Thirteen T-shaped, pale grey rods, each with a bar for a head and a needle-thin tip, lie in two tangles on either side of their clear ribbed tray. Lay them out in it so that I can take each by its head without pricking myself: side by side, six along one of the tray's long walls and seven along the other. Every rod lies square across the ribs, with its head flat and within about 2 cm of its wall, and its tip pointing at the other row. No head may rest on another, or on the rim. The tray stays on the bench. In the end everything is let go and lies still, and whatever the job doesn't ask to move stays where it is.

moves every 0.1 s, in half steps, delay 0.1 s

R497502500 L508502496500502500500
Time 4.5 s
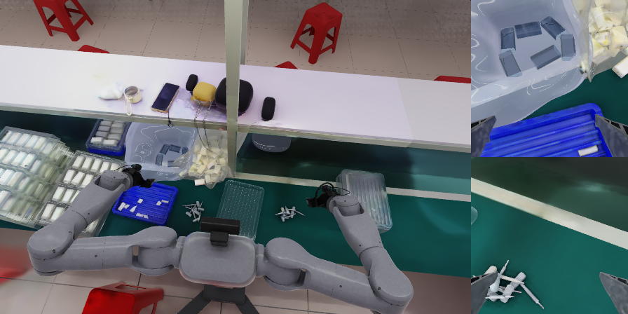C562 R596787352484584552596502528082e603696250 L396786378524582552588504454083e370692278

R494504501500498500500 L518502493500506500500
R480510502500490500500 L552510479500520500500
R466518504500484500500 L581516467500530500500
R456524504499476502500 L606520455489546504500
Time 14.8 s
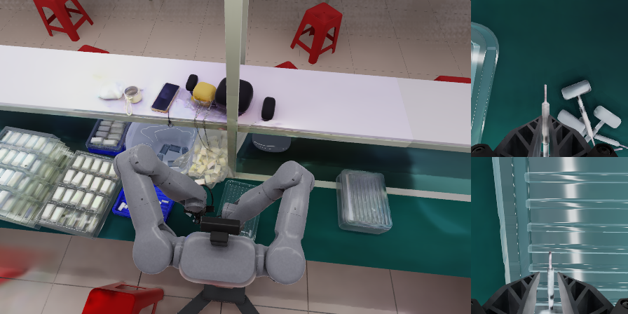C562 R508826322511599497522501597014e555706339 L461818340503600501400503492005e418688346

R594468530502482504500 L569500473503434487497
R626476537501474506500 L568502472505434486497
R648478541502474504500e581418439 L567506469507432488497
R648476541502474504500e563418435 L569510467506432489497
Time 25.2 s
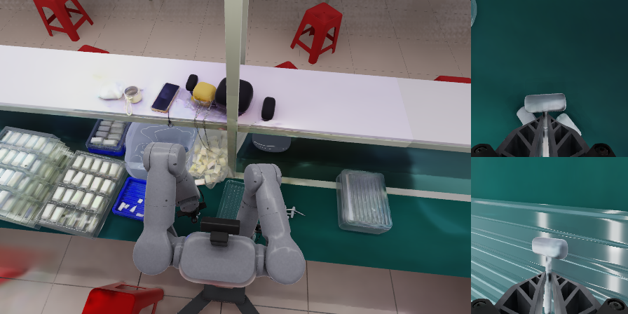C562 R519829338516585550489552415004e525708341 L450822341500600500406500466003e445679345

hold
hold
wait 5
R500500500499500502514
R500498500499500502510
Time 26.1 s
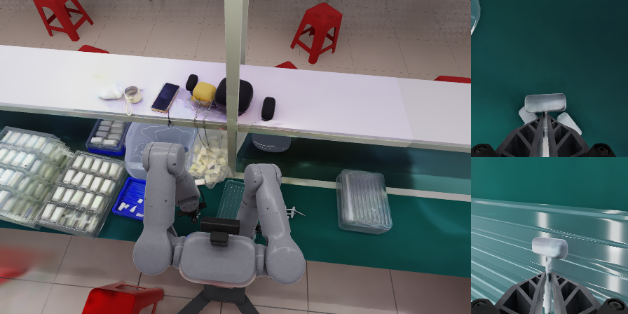C562 R519829338516585550489552415005e525708341 L450821341500600500406500466003e444678345

R500486497497500500505e535492504
R499474492494500501500e545480504
R499462489473504509500
R497454488452502516500
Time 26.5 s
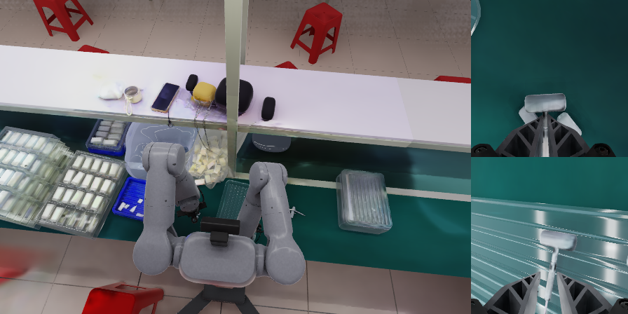C562 R518826335515588544489546412013e531704341 L450821341500600500406500466003e444678345

R501446506463502515500
R503450510479504511500
R501472506491502505500
R502488507
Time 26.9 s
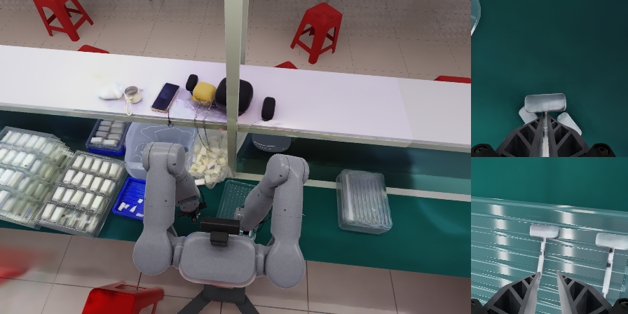C562 R518818334507597521485522404013e543687338 L450821341500600500406500466003e444678345

hold
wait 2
R507498501 L506496499500512500498
R512498501 L514494498498522499498
R539498508494502501500 L538492499494558501498
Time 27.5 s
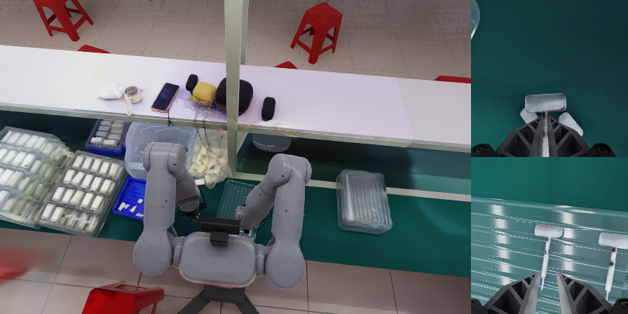C562 R519817334506598521486522404013e545684336 L451821340501600499404500471003e447678344

R564496512490502503500 L558492500493590499498
R594492522490504503500 L572494505494606501498
R606492527490504503500 L573496504492610504498e556500483
R614490530492504501500 L576500503492610507498e540508491
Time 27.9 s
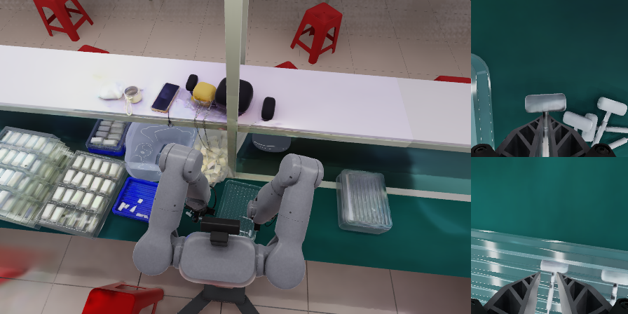C562 R532817336504599513486514402013e552679333 L462819339497600493407500536003e460676340

R612490529490504503500 L582504505492608504498
R612490529490506503500 L582510498494610505498
R612490529490504503500 L578514500497610508498e542530495
R597492525492504501500 L574518496497606510498e526536505
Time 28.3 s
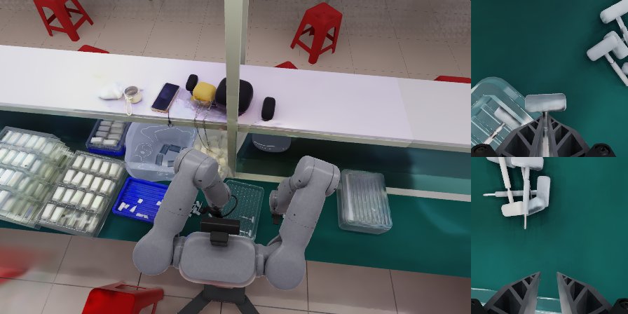C562 R554816340501600504485505401013e561674327 L477820340485599495463499593003e471679337

R587494522494504501500 L579520496498598506498
R555496515e523502490 L556518493499566504498
R531498509498502499500 L531512493500536503498e500526513
R509498502 L511506499500516503498e480520522
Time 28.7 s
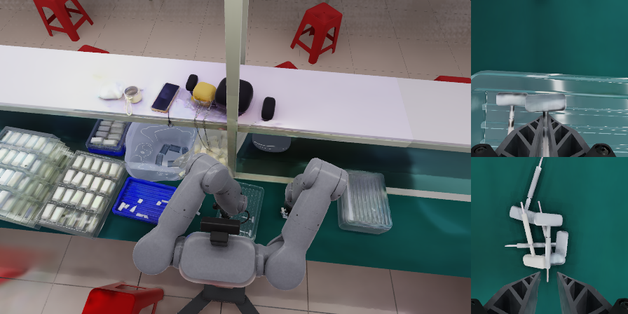C562 R568814344500600500484500401013e566674325 L489823340480598505522499598003e477684335

R504500501 L508504493
L504502498
hold
hold
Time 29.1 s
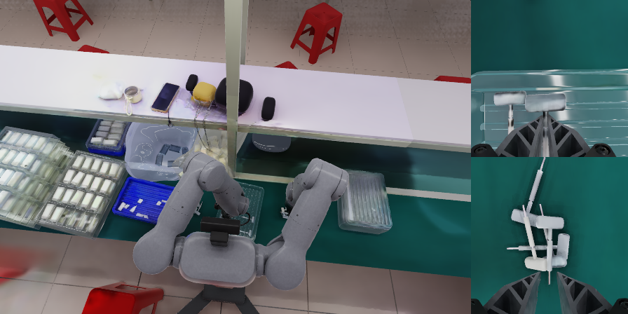C562 R568814344501600500483500401013e566674325 L490823339479598506526500597003e475687338

R503514500 L503510500
R506528499 L503516500
R510536497 L502520501e472532529
R514538495 L502522501e462538536
R511538496 L504522495
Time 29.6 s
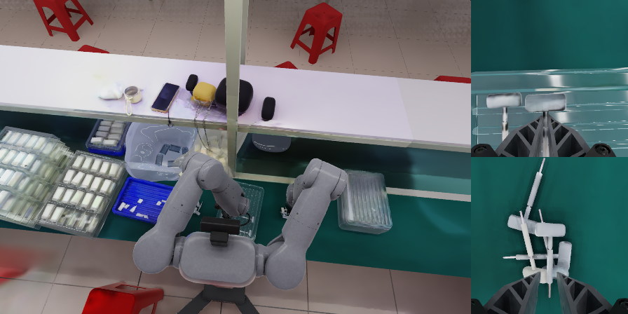C562 R570819344501600500483500401013e567679327 L490826340479598507526499596003e473690340

R508538496 L504520495
R502534497 L502518501e474532520
R500528497 L500516500e467534523
R498520499 L502512494
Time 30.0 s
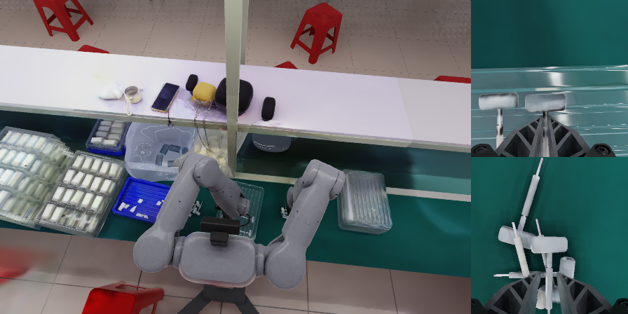C562 R572826343501600500483500401013e568685329 L490830340479598506526499596003e469696344

R497512500 L502508497
R497506500
Le491504505
Le491504505
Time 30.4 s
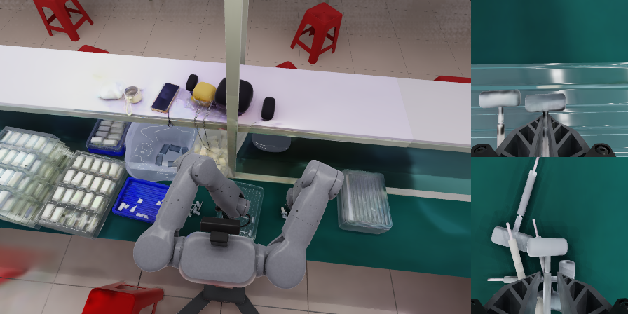C562 R572828343501600500483500401013e569687330 L490831339479598506526500597003e467699346

hold
hold
hold
R500500500499500502487 L500500500498500499514
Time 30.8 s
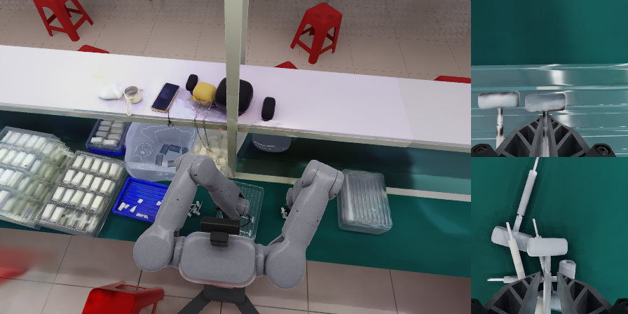C562 R572828343501600500483500401013e569687330 L490831339479598506526500597003e466699346

R500500500499500502487 L500500500498500499514
L500500500500500500510
hold
hold
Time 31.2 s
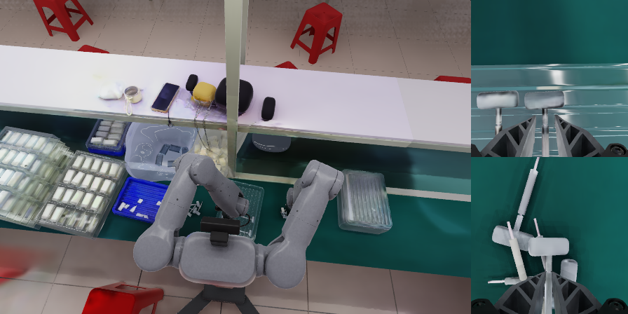C562 R571828343500600500483500401004e569687330 L491831339480598505526500597016e466699346

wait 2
R500496500 L500490500
R500494500 L501480498
R499474502 L499468502501498498500
R497456500 L495462504
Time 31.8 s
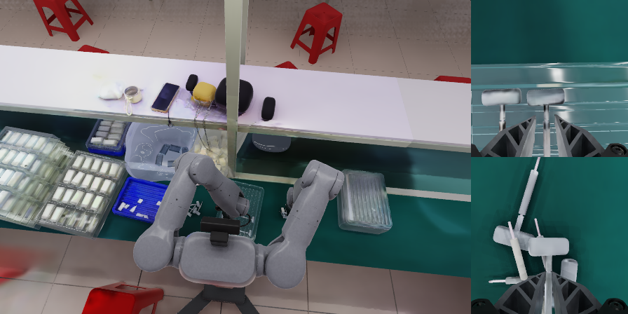C562 R571827343500600499483499401004e568686329 L491829339480598505526500597016e465697346

R466448494494502498496 L466464511499492494500
R434448487486504495496 L438470518497484490500
R389468480478504493496 L405476530499476489500
R367486473471506492496 L392480538500474487500
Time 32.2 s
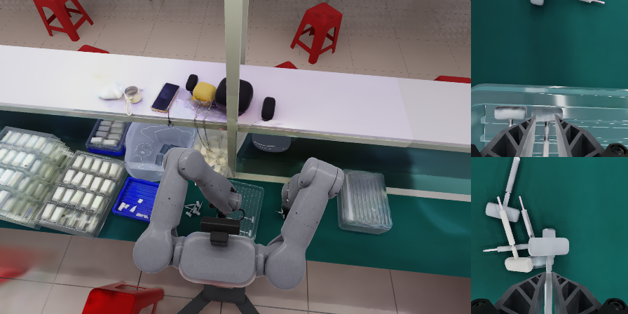C562 R563819340502600491479492403004e563679329 L483822341485599503518500598016e454690347

R352502466468504493496 L388482547498472486500
R355510466468504493496 L391480549498472486500
R359520466466502494496 L403482554501474488500
R366526467468502495496 L416484549501476488500
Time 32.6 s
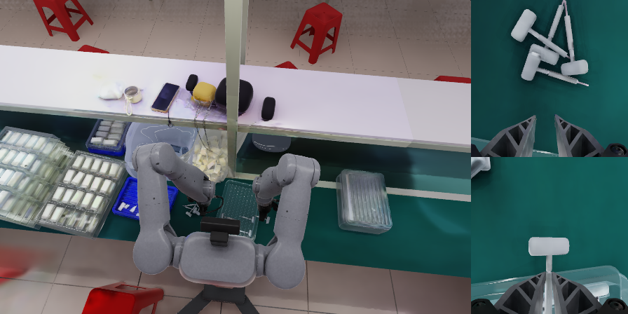C562 R534818333506594468471471409004e548683335 L462819351495600500500500600016e433683347

R406524478480502497496 L447490535501484493500
R445518485488500499496 L469494524502490497500
R481508492 L490496510
R492504497 L495498504
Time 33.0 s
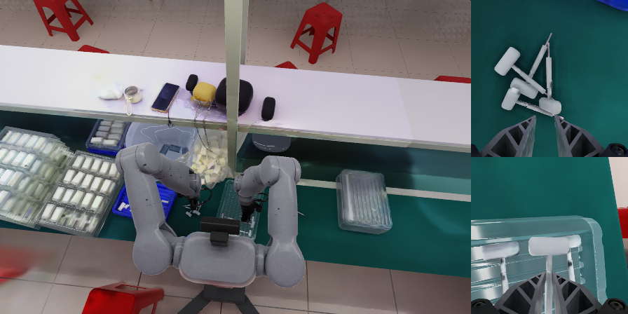C562 R518822329507589455469459414004e537692340 L452817356500600500491500600016e423680344

hold
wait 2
R498506499 L499498502500490500500
R498512499 L497498500500482500500
R498518499 L494500501500450500500
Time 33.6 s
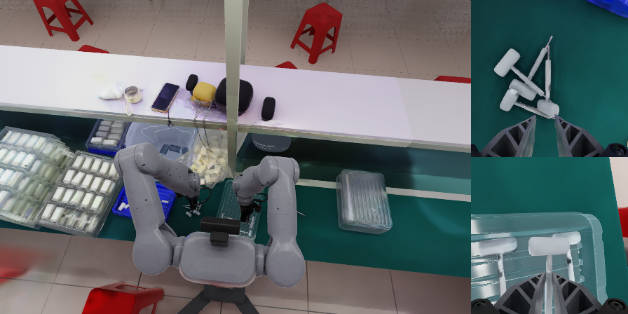C562 R517823329507589455469459414004e536694340 L452817357500600500486500599016e422681344

R499520502500498500496 L491500498498420499500
R499520502 L489502494498406499500
R500520500 L489502494500400500500
R501516498 L492502494500400497500
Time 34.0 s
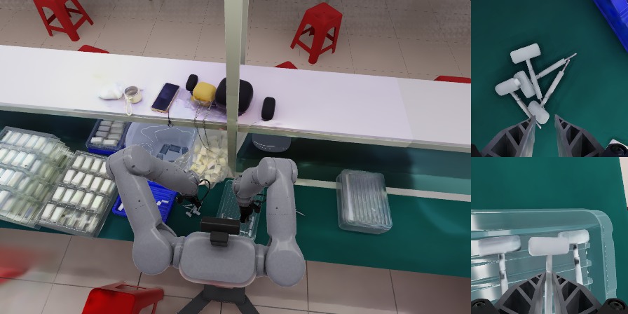C562 R517827329507589455469459414004e536697341 L449817357499600501432499573016e414684342

R500514500 L491500495500400497500
R500510500 L488500496498400499500
R500506500 L490500497498400499500e449534484
L488502499500400500500e446538481
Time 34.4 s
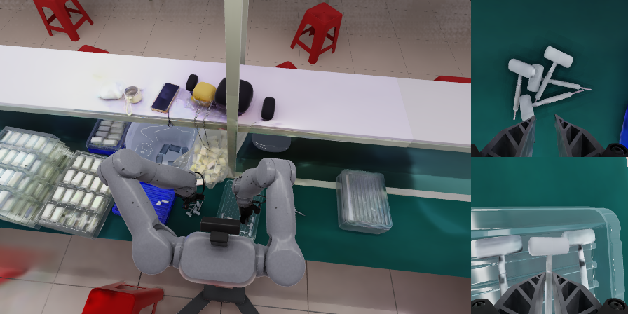C562 R517829329507589454469458414004e535699341 L447817357499600500400499506016e406688340

L490502497500398497500
L490502497500398497500
L488502499500398500500
L488500499500400500500
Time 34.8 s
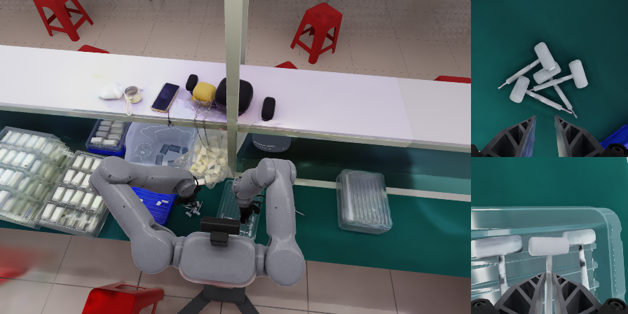C562 R517829329507589454470459414004e535699341 L444817356499600501425500434016e396695336

L490500500500400497500
L490502497500404497500
L488502499500410500500
L494502498498440499500
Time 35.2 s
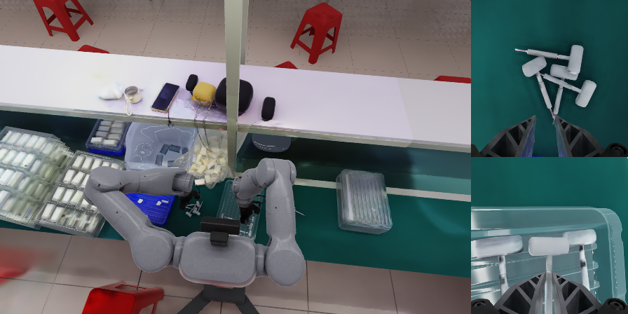C562 R517829329507589455470459414004e535699341 L442817356499600501488500401016e388703331

L498502499500468497500
L500502500500486500500
hold
hold
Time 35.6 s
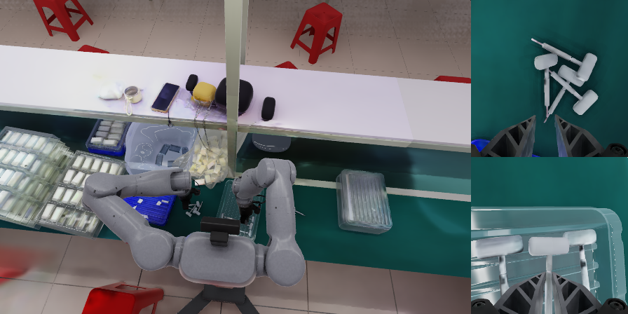C562 R517829329508589455470459414004e535699341 L441817356500600500510500401016e385707328

hold
hold
R500500500500498500514 L502514501
R500500500500498500509 L503528500
R500494500500500500505 L510536497
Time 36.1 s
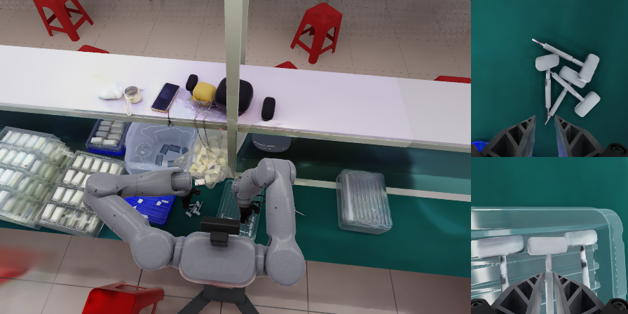C562 R517829329508589455470459414010e535699341 L441819356499600500511500401016e386708329

R499486502 L514538498
R499474504 L513538500e526508525
R498466509 L507538498e524504524
R497462510 L498532499
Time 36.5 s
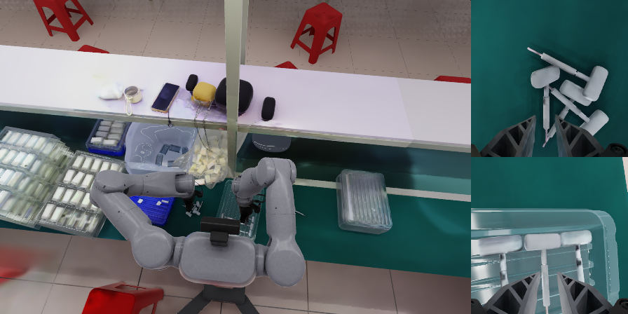C562 R517826330508589455470459414013e535696341 L444826356500600500511500401016e389711332

R499460512 L498528499
R498462509 L500520497
R498468509 L500512497
R499480504 L501504498e509490507
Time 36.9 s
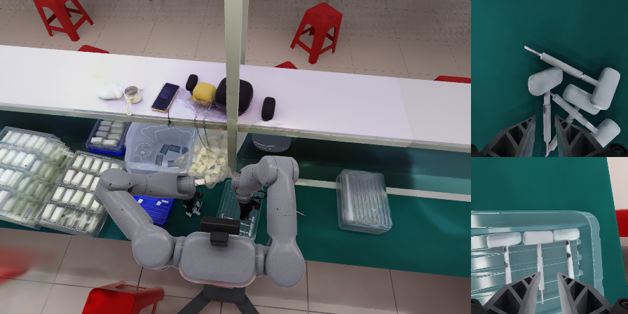C562 R517819331508589455470459414013e535691339 L443831356499600500511500401016e392713335

R500492503 Le509490507
hold
hold
hold
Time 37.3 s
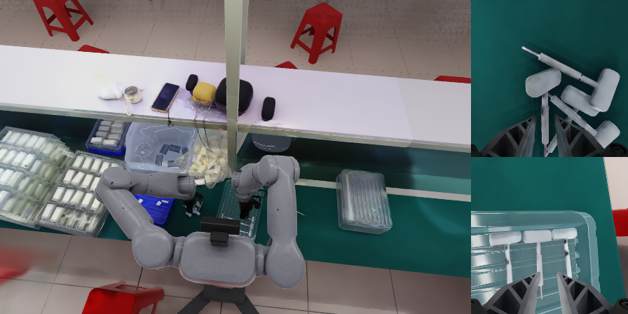C562 R516818332508589455470459414013e536689339 L443831356499600500511500401016e393712335

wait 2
R503498500502504501500 L500500500500500500485
R504500501502506501500 L500500500500500500485
R515500504503520500500 L500498500500500500495
R524500508506534499500
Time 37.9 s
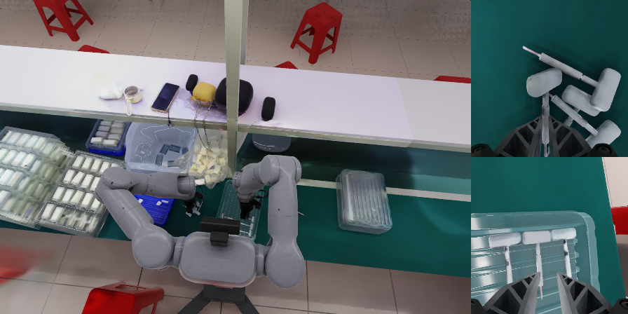C562 R517817332506589455467459415013e538688338 L443831356499600500511500401005e393711336

R540498511508550499500 L501480498e503474502
R547498514510562500500 L501462498e500462500
R555498515511568499500 L508454499498522499497
R555496515511568496500 L517456491494540501497
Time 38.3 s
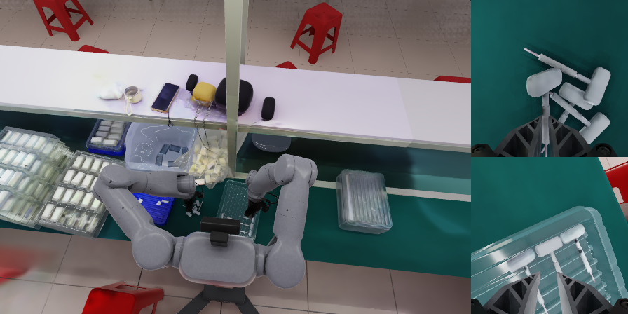C562 R524817334490592462437465431013e550686336 L444827356500600499508499400005e394707337

R553496513509568495500 L532470482489568504497
R555498515509568495500 L545482474486594505497
R555498515508568493500e572490462 L545490472485602509497
R555496515509568492500e567490459 L545492474486604515497
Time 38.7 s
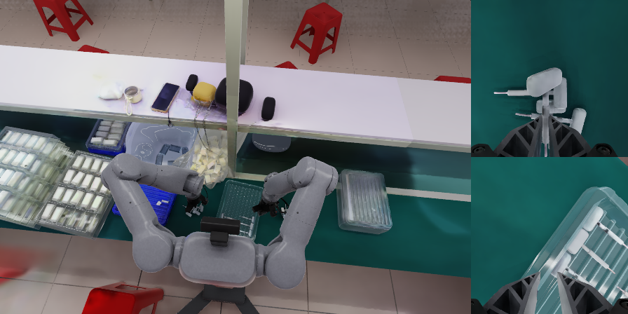C562 R535817338479595477410472468013e564683330 L451821350496599491455490411005e407698343

R552496515509568492500 L547494478489604517497
R554496512505568491500 L550496481492604517497
R554498512503568490500 L551498484495604519497
R553498513503568490500 L554498486498604519497e626498501
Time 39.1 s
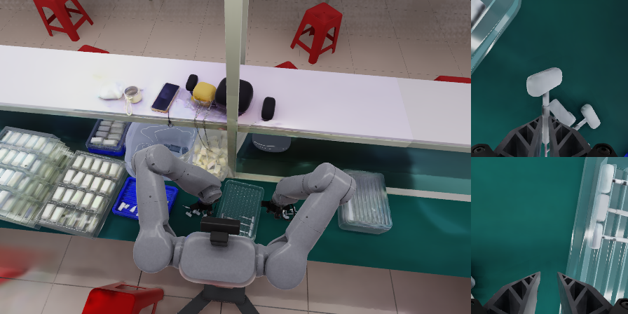C562 R546817341478597493403479515013e575681323 L461820346477597493408476468005e433693350

R553498513501568488500 L559498490501606518497e620502489
R556498513499568489500 L560502488504606518497
R554498512499566489500e536506470 L559504490508604519497
R555498515499566489500e536508470 L556502493511604516497
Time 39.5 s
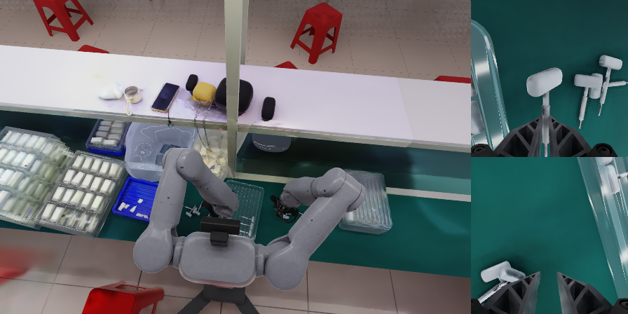C562 R557816343486599502421487560013e581680318 L472820345468593518416463539005e458692347

R549498515497568490500 L557502499513606513497e570516476
R552498518495568491500 L554504502516604512497e550524481
R552498515493564492500 L558510497517600508497
R552498515493564492500 L556510500518602506497
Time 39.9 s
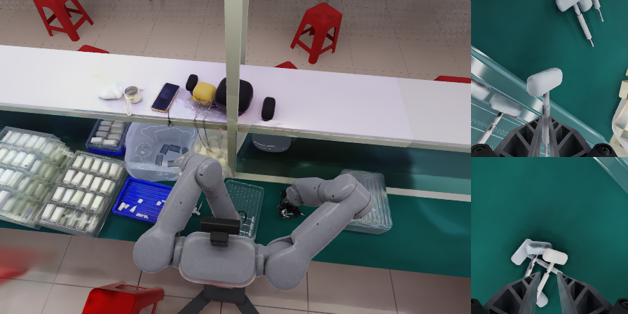C562 R567816346495600503459495591013e586682313 L486821346487587548469450581005e473694342

R541498512495552494500 L549510505518598503497e529520485
R533500510495540496500 L545510510517592501497e501526506
R519502505497524498500e515512491 L523512503508558499497
R512502501498512499500e511510493 L506508502504528501497
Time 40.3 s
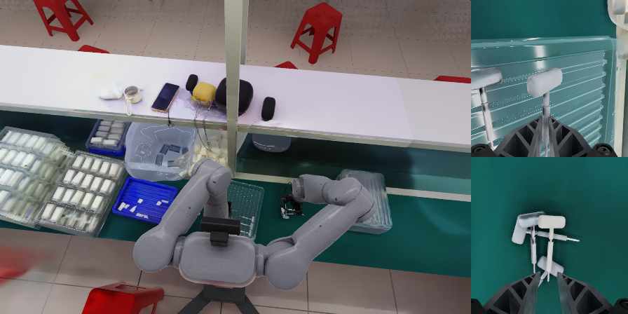C562 R575815349500600501493499600013e589684311 L498822348524580555526440576005e480698338

L504504501501512498497e485510513
Le479508517
hold
hold
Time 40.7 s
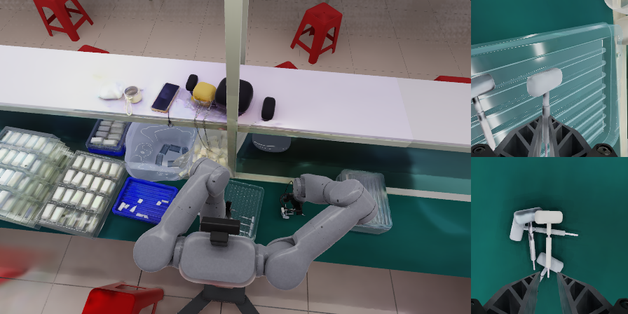C562 R576815349500600500496500600013e590685311 L498823348529579554532439572005e479699340

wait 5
R497518500 L501508498
R493534499 L501518498
R487544497 L500524497e469536524
R481548498 L500524497500498500497e457540530
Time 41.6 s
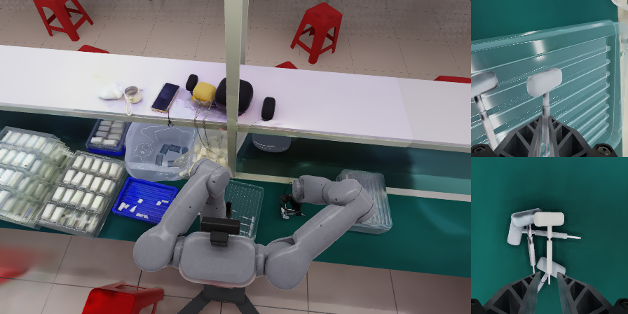C562 R575820349500600500497500600013e589688313 L499825347530579554532439572005e478702340

R487544497 L495524496498494499497
R494540498 L500520497
R497528500 L498514499e464526520
R496518499 L497508500e452524523
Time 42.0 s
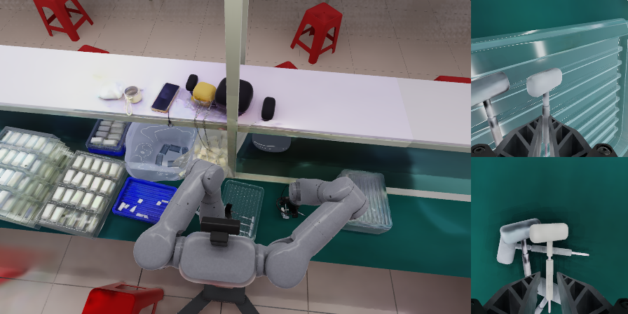C562 R574828348500600500497500600013e588694317 L499829347529579554531438572005e473708344

R497508500 L496506499
hold
R498498503
R498498503
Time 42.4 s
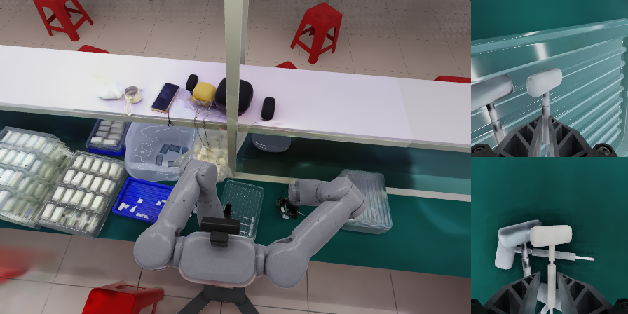C562 R573830348500600500497500600013e588695318 L498830347529579554531439573005e468711347

R498500503
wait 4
R500500500500500500487 L500500500500500500514
R500500500500500500487 L500500500500500500510
L500500500500500500506
hold
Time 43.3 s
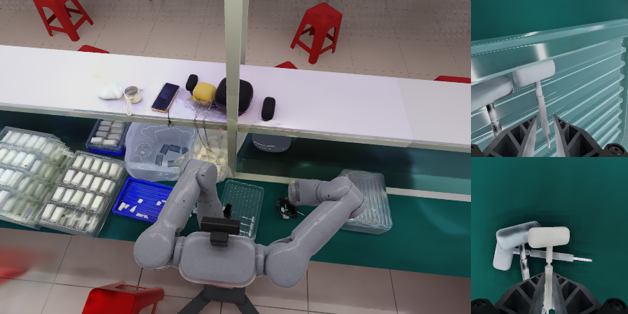C562 R573830349500600500497500600004e588695318 L498830347529579554531439573014e468711347

hold
hold
R500498500 L498492499
L498486496
R500488500 L496476492e463492515
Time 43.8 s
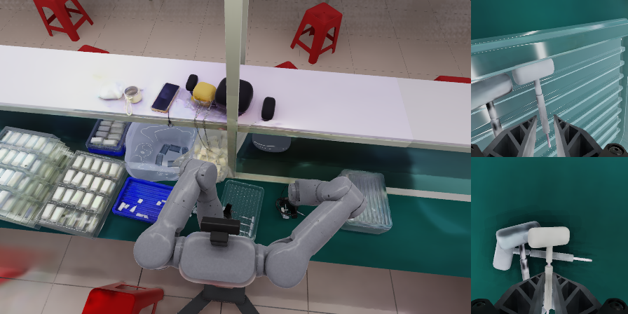C562 R573830349500600500497500600004e588695318 L499829347529579554531439573014e467710347

R500478500 L495468491e455488516
R500466500 L491464488
R503458500 L494460488
R502460501 L495464491
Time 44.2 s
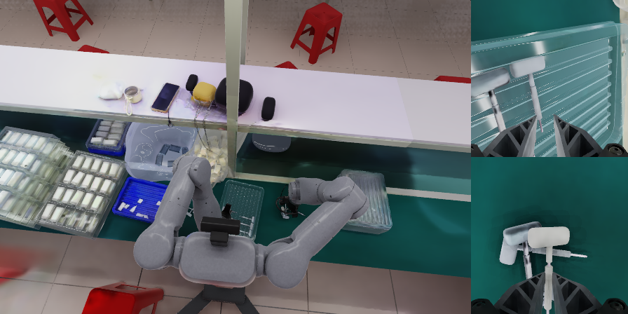C562 R573825349500600500496500600004e588692316 L497823345529579554531439573014e461708349

R502464501 L495468494e475482506
R503480500 L495482496e478492506
R503492500 L498494499
hold
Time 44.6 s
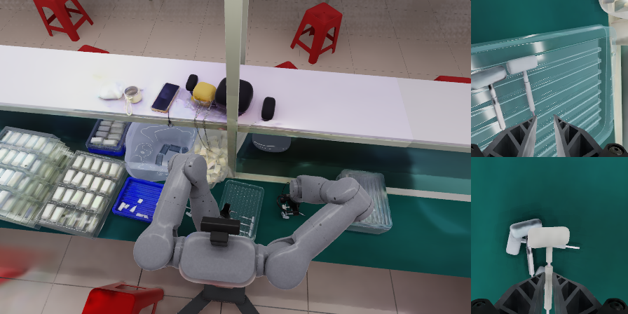C562 R573819349500600500496500600004e589687313 L497818344529579554531439573014e458704350

hold
hold
R496498499501492498496 L497500500499498502500
R488496499503482500496 L494500501496494502500
R462494501510448503496 L479500507492478504500
